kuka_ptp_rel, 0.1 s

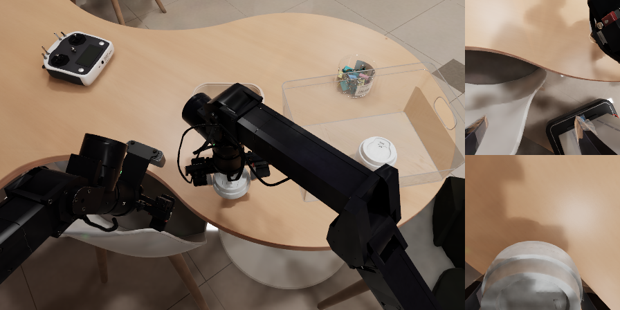R joints 44 142 139 -81 4 35, 372 37 60, 9 1 -100, 14 -99 0, 82. L joints -19 75 54 -40 3 8, 305 199 101, 40 -19 -90, -43 -90 0, 87. Camera 2 2 699, 56 4 -83, 1 -100 -5

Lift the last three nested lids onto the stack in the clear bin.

R: PTP_REL {A1 -0.03, A2 -0.01, A3 -0.12, A4 0.14, A5 -0.01, A6 -0.03}
R: GRIP(66.5)
L: GRIP(87.8)
